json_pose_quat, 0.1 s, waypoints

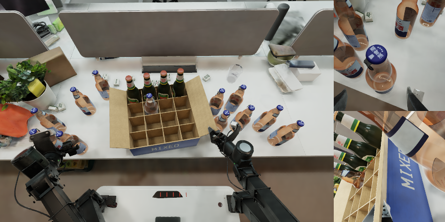R 305 -196 154, 84 49 -24, 9 -56 -82, 4. L 206 428 224, 71 28 -64, 37 -93 0, 61. Camera -8 2 896, 48 0 -87, 0 -100 0
{"right": {"position": [0.305, -0.196, 0.154], "rotation": [0.428, -0.766, 0.186, -0.442], "gripper": 0.004}, "left": {"position": [0.206, 0.428, 0.224], "rotation": [0.077, -0.891, -0.170, -0.415], "gripper": 0.061}}

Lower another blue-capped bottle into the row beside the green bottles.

{"right": {"rotation": [0.428, -0.767, 0.189, -0.440], "gripper": 0.000}, "left": {"position": [0.234, 0.443, 0.200], "rotation": [0.080, -0.889, -0.174, -0.415], "gripper": 0.062}}
